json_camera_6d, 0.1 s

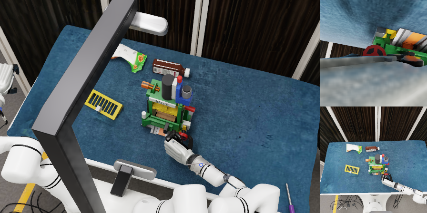R 84 114 1583, 29 -46 84, -96 -11 27, 42, tips -14 71 142, -26 129 141, -27 81 80, -45 84 77, -63 89 72. L -507 -89 1471, 23 9 97, 9 -99 7, 47, tips 12 71 142, 25 134 141, 30 85 81, 49 88 78, 67 93 74. Camera 1502, 0 -50 -87
{"right": {"position": [0.084, 0.114, 1.583], "rotation": [0.033, 0.884, 0.466, -0.957, -0.107, 0.270], "gripper": 0.042, "thumb": [-0.014, 0.071, 0.142], "index": [-0.026, 0.129, 0.141], "middle": [-0.027, 0.081, 0.080], "ring": [-0.045, 0.084, 0.077], "little": [-0.063, 0.089, 0.072]}, "left": {"position": [-0.507, -0.089, 1.471], "rotation": [-0.970, -0.072, 0.232, 0.090, -0.994, 0.068], "gripper": 0.047, "thumb": [0.012, 0.071, 0.142], "index": [0.025, 0.134, 0.141], "middle": [0.030, 0.085, 0.081], "ring": [0.049, 0.088, 0.078], "little": [0.067, 0.093, 0.074]}}

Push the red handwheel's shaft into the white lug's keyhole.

{"right": {"position": [0.086, 0.114, 1.583], "rotation": [0.075, 0.888, 0.453, -0.947, -0.079, 0.312], "gripper": 0.020, "thumb": [-0.014, 0.071, 0.142], "index": [-0.026, 0.129, 0.140], "middle": [-0.027, 0.081, 0.080], "ring": [-0.045, 0.084, 0.077], "little": [-0.063, 0.089, 0.072]}, "left": {"position": [-0.507, -0.089, 1.471], "rotation": [-0.970, -0.072, 0.233, 0.091, -0.994, 0.068], "gripper": 0.053, "thumb": [0.012, 0.071, 0.142], "index": [0.025, 0.133, 0.141], "middle": [0.030, 0.085, 0.081], "ring": [0.049, 0.088, 0.078], "little": [0.067, 0.093, 0.074]}}
